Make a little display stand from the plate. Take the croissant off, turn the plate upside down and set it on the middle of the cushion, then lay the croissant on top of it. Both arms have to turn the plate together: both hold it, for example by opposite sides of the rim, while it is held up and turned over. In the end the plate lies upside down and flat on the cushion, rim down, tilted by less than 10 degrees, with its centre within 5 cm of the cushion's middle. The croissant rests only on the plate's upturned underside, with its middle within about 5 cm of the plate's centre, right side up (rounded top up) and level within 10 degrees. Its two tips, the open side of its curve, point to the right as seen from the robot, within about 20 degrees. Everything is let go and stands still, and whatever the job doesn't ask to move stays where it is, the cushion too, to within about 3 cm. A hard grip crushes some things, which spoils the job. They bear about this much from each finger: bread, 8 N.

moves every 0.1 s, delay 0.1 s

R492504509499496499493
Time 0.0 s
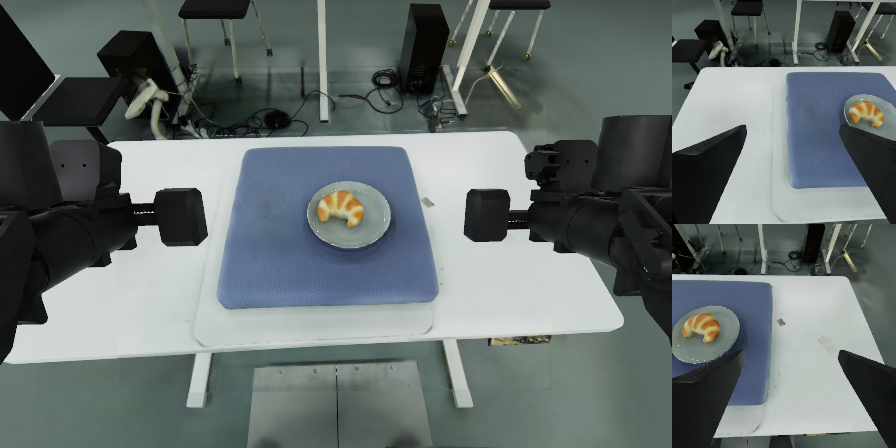C555 R562589320498566575600499503086 L440583315504562578600494500086

R485507518499492498493
R473513529499486496500
R466517535498482495500
R458522538498480495500
R455524537499479495500
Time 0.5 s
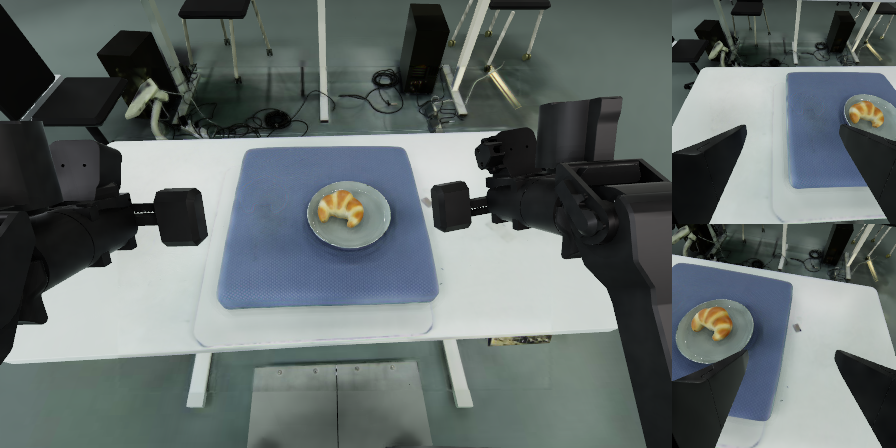C555 R551596332487569571597494523080 L440583315504562578600494500086

R452527534499479495500
R452528531499479495500
R451530527500479495500
R450531524500479495500
R452531520500481496500
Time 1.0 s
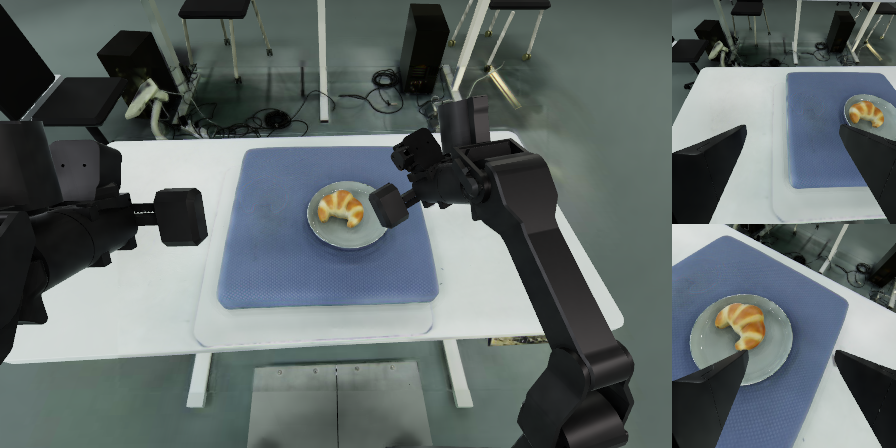C555 R527611347469573561582488556080 L440583315504562578600494500086

R454530517500482497500
R462525512501486497500
R470520508501489498500
R484509504501494499500
R495502502
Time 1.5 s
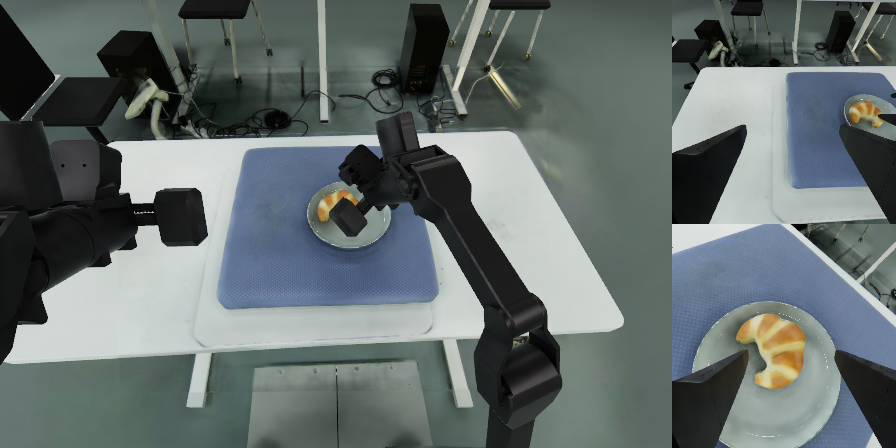C555 R508625353458575551564485575080 L440583315504562578600494500086

R500497500
R500498499
hold
hold
hold
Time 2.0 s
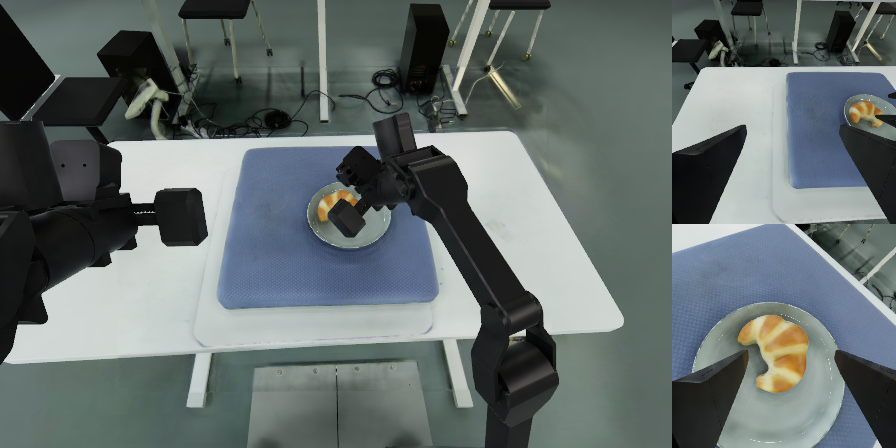C555 R508626353458575551563485576080 L440583315504562578600494500086

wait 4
R492504507501499501500
R486509512502499502500
R488519512500499500500
R491527507497498498500
R497525503495499497500
R499520501495499498500
